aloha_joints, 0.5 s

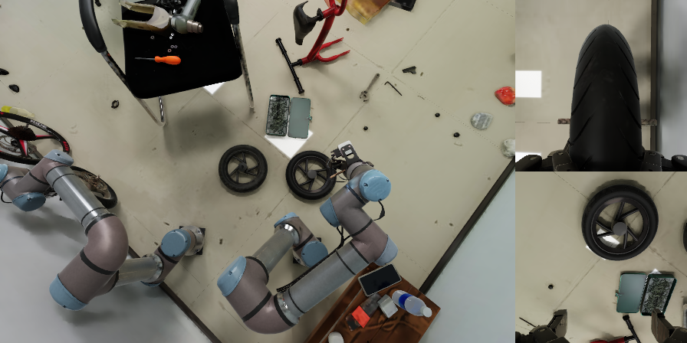R joints 44 -127 111 -94 -71 -41, 370 -365 425, 47 0 -88, 0 100 0, 87. L joints 145 -84 93 -99 -95 2, 218 803 271, 6 -5 -100, -80 60 -8, 58. Camera 109 -94 1334, 21 6 -98, 8 -100 -4
[2.522, -1.458, 1.624, -1.725, -1.652, 0.039, 0.66, 0.774, -2.220, 1.942, -1.645, -1.231, -0.720, 1.00]

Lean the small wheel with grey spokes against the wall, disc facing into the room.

[2.546, -1.444, 1.631, -1.742, -1.676, 0.063, 0.19, 0.774, -2.220, 1.942, -1.645, -1.231, -0.720, 1.00]
